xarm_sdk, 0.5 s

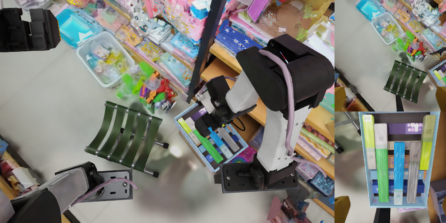R 203 -151 -131, 10 6 -99, 54 -84 0, 93. L 275 277 326, 52 1 -85, 0 -100 -1, 94. Camera -2 27 704, 28 -2 -96, -6 -100 0
right.set_servo_cartesian([203.0, -150.9, -130.7, -179.9, -6.7, 32.4])
right.set_gripper_position(845)
left.set_servo_cartesian([275.4, 276.7, 326.0, -179.2, -31.3, -0.2])
left.set_gripper_position(846)

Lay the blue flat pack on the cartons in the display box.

right.set_servo_cartesian([210.2, -144.4, -125.4, -179.6, -8.4, 32.7])
right.set_gripper_position(846)
left.set_servo_cartesian([275.5, 276.7, 326.1, -179.1, -31.3, -0.3])
left.set_gripper_position(850)
